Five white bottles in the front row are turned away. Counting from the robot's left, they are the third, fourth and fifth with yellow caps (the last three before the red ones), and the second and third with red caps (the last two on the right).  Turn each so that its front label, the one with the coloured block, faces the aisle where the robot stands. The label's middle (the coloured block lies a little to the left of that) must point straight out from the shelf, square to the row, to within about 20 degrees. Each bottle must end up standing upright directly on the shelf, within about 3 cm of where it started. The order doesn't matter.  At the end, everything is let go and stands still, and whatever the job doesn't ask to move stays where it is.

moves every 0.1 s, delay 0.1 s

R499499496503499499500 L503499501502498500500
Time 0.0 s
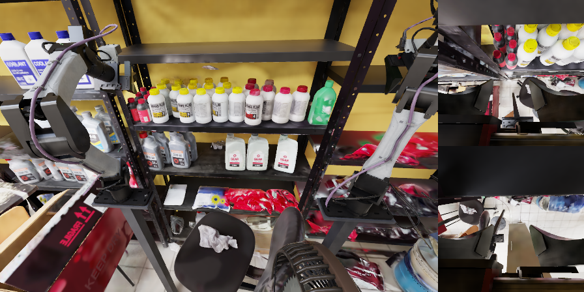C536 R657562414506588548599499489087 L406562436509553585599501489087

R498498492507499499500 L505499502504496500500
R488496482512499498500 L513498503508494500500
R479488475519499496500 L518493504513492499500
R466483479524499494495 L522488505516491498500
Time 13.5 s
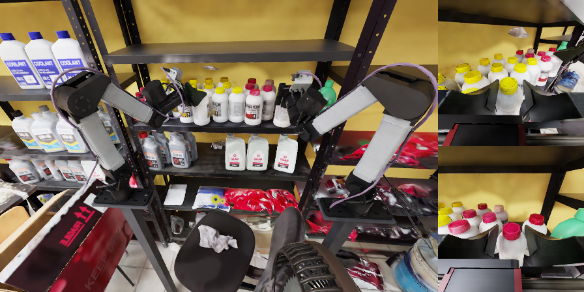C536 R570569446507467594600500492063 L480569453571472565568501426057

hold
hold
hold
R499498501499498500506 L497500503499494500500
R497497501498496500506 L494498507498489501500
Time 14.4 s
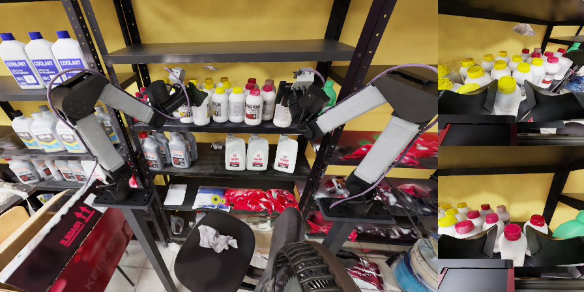C536 R569567445502469595600502499068 L480572454559477578580497439066

R494506503496486497500 L486489507501467502500
R493506503496485497500 L485489507501466502500
R493505502496485497500 L484489508501466501500
R493505502496484497500 L484488508501466501500
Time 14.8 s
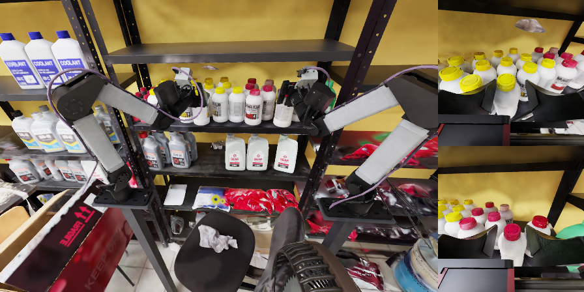C536 R569568445491472595600501510068 L480572454536481591593498463070

R493505502496484498500 L484488508501466501500
R493505502496484498500 L485488506501466500500
R492505501496484498500 L484488505501466499500
R492505500496484497500 L484487503501466498500
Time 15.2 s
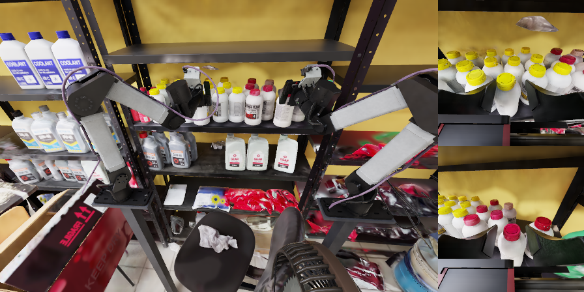C536 R569568445478476594597500523068 L480572455507484598600501493070

R493504500497485497500 L484488502501467497492
R494504500497485498500 L485489501501468497492
R496503501498488498500 L489492501501473497494
R498501501499490499500 L495494500501480497500
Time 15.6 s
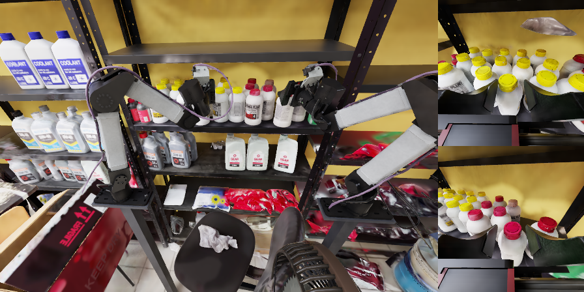C536 R569570445468480593595500533068 L479571456482484597598502519062

R498498500500493499496 L495494498501487497500
R499496500501495500495 L496494498501492498500
R499495500501496500500 L496494498501496498500
R500495501 L497495500501497499500
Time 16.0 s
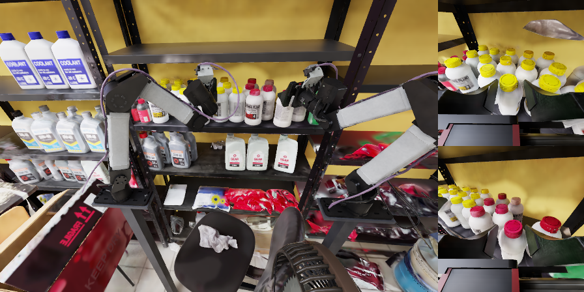C536 R568571445463481591593500537064 L478571455472485595596500528062

R501495502 L499497501
R502494502 L499496501
R502494502 L500497502
R500494501
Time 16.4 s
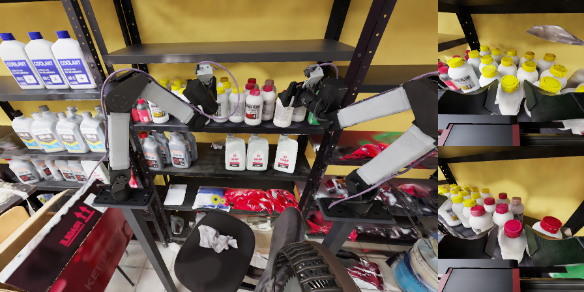C536 R569571445462482591592500538064 L478570455471484594596499529062

R499494501
R500494501
R500494501
R500494501502501501468 L500500501500500500471
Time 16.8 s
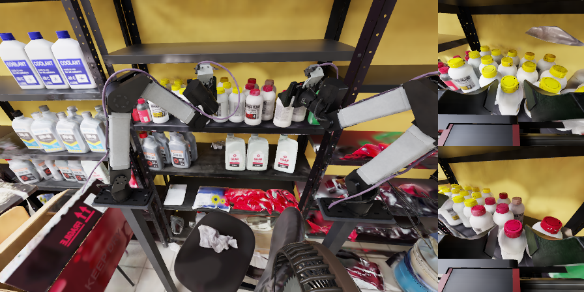C536 R568571445461482590592500539064 L478570456471484594596499530062

R500494501502501501468 L500500501500500500471
R500495501502501501481 L500501500500500500483
R500495501502501500486 L501501500501500500488
R500495501502501500486 L501501500501501500488
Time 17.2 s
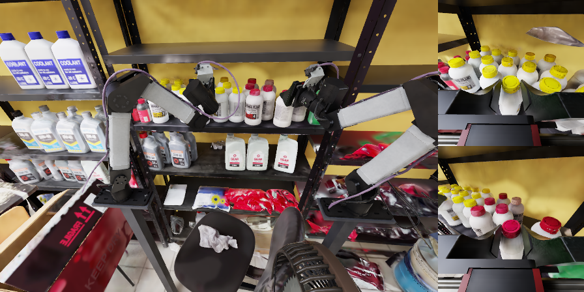C536 R569571445462481591592500539047 L478570456470484594595499530047

R501495501502501500486 L501500501500501500488
R501480500507501502490 L502493501502502498490
R502465498512500504490 L504486500505504497490
R502465498512500504490 L504486500505504496490
R502450495516500506490 L504477500507505495490
R503435492521500508490 L504467500508505494490
R504424491523501508490 L504457500509506493490
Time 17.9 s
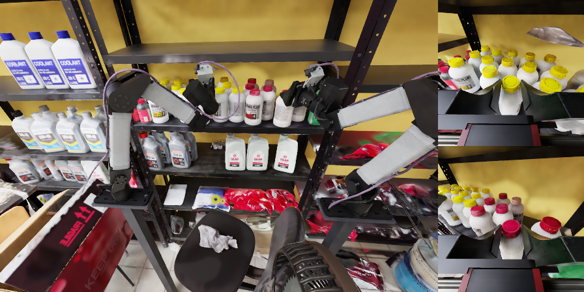C536 R569570445462481590592500539047 L478570456470484594595499530047

R505425491522501508490 L504457500509506493490
R506419488524501509490 L503448499511507491490
R507427487522501508490 L502448498512507490490
R508433488520504508490 L503448497512510489490
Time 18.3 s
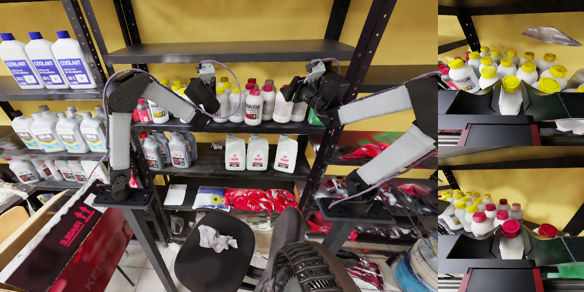C536 R569564446462476589592500539047 L479569456471485594595502530047

R510438489517506508490 L503448497512513489490
R511445491515512509490 L503449495512519488490
R511448490514515510490 L503451494512524488490
R510452490514519510490 L502455493512529489490
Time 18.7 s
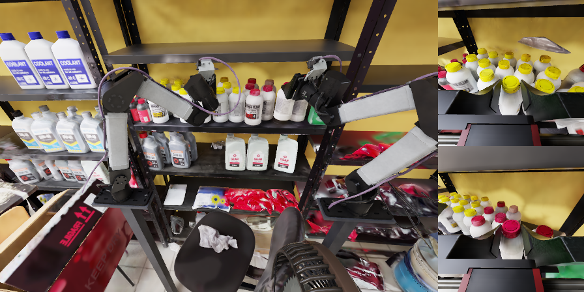C536 R569564446470477593595501531047 L480565455482484597598500519047

R513454492513521510490 L503459494511531490490
R515457494512523510490 L504462494511533490490
R516460496510524510490 L505462492512533490490
R514464498509524509490 L506461490512534489490
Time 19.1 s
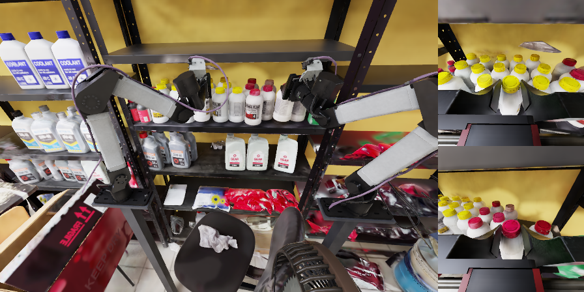C536 R569564445488479597599502513047 L479567455507484599600503493047

R512467498508524509490 L506459488513534488490
R512469497508524509490 L505454486513534488490
R512468496509524509490 L505448484514534487490
R512467496510523509490 L505447482514534487490
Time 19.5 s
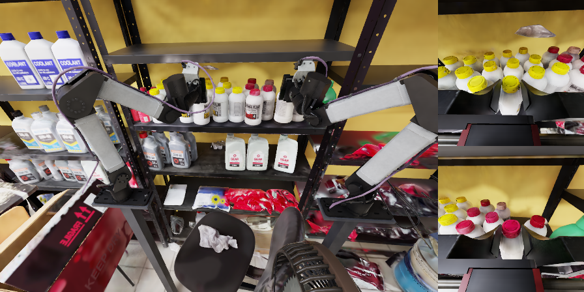C536 R570566446506483598600499494047 L480569456531487594595504469047

R511468495509523509490 L505448480515534488490
R509470494509522508490 L505450480514534489490
R507474494508521507490 L506452479514534490490
R504478494507519507490 L506455480513531491490
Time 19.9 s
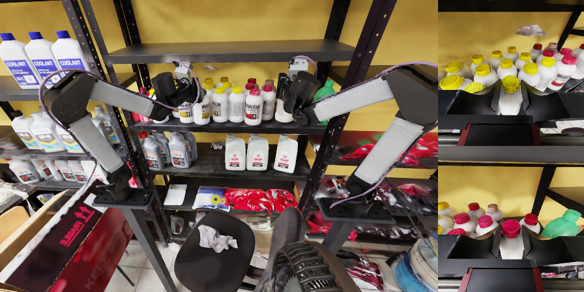C536 R571564447530482594595499469047 L480570456558488581581502442047

R503482494506517506490 L505458480513529492490
R501483494506513505490 L504460481512523492490
R499484495506508504490 L504462483511518492490
R498491496506503504490 L504467485511512492490
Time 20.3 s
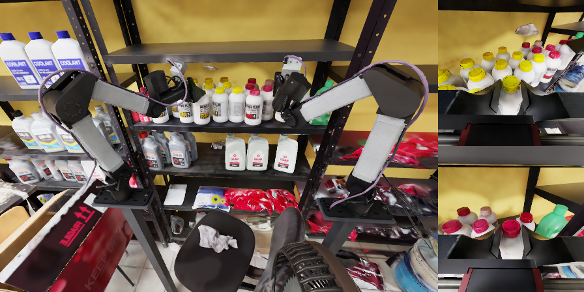C536 R572565446544482588589500455047 L480570455571488569570502429047

R496496497506500503490 L503472488510508492490
R494505499504498501490 L503482490508506492490
R492512500503497500490 L502491491507505493490
R492510499502496499490 L502492492506504493490
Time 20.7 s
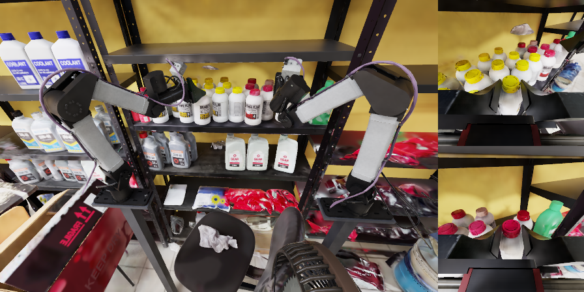C536 R572566446548482586588503452047 L480570454573486567568502427047

R492511499502496498490 L502498492504504495490
R492511498501495497490 L501504493502503497490
R492513499501495496490 L501508493501503498490
R492513499500495496490 L501512493500503498490
